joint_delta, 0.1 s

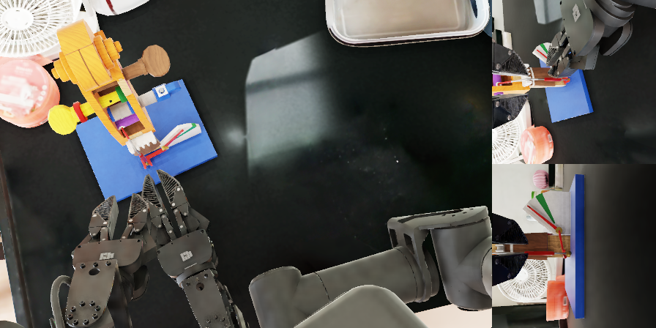R joints -12 -15 75 -111 153 -11 83, 364 70 91, 97 -3 -26, 3 100 0, 13. L joints -94 70 -107 -154 -63 -15 -67, 333 111 187, 60 -22 -77, 37 93 2, 25. Camera 190 1 928, 16 -8 -98, -46 -89 0

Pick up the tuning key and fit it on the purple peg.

R501500502498500500499501 L494564489500509449537501
